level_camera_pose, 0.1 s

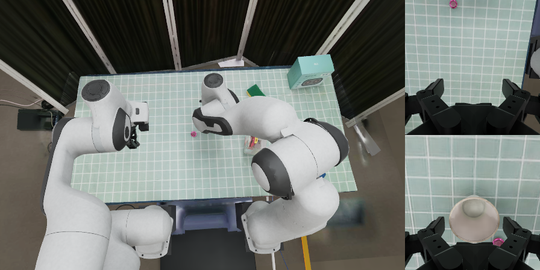R 41 1039 426, 1 100 0, 7 0 -100, 85. L -246 820 268, 3 100 -1, 9 -1 -100, 85. Camera 1127, 0 95 30, 100 0 0
R510760356501600500507500400085 L438705317503600499509499400085

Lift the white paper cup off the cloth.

R511763356501600500506500400085
